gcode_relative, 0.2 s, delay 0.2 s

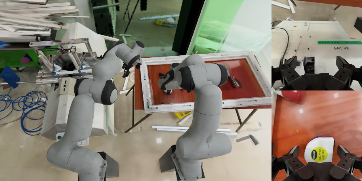R 538 -308 27, 0 0 -100, -93 36 1, 85. L 667 67 156, -1 43 -90, -100 -1 1, 85. Camera -116 11 1231, 49 -2 -87, -9 -100 -2

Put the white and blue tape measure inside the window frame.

T1 G91 G1 X0.2 Y-0.4 Z-0.5 A0.0 B0.0 C0.0 S40.7
T2 G91 G1 X-0.5 Y27.7 Z-0.4
